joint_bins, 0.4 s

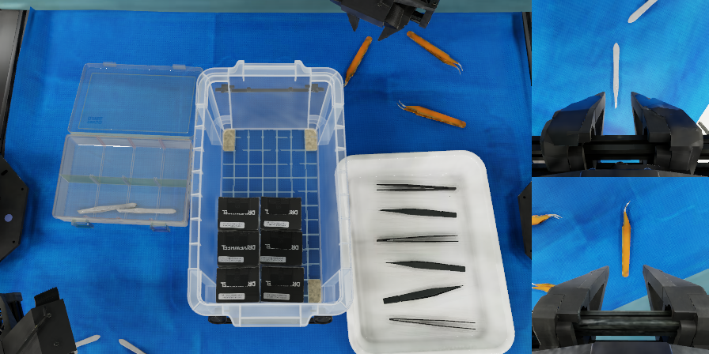R joints -47 23 1 12 71 -115, 290 -144 84, -17 9 -98, 46 89 0, 36. L joints -56 -7 49 17 46 -91, -186 286 58, 8 -21 -97, -92 -39 1, 26. Camera -163 -2 766, 30 2 -95, 2 -100 -1

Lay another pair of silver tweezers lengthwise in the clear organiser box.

128 128 128 128 128 128 127 110 148 140 175 108 69 100
